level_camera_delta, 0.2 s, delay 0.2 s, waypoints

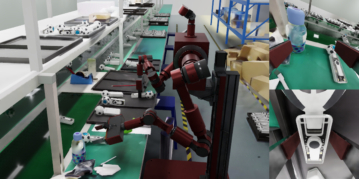R 45 828 2148, 2 100 0, -14 0 -99, 61. L -195 731 1327, -92 37 13, 3 -27 96, 92. Camera 861, 0 34 94, 100 0 0

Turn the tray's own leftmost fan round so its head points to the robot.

R500474500500500500498 L498498502500500500500
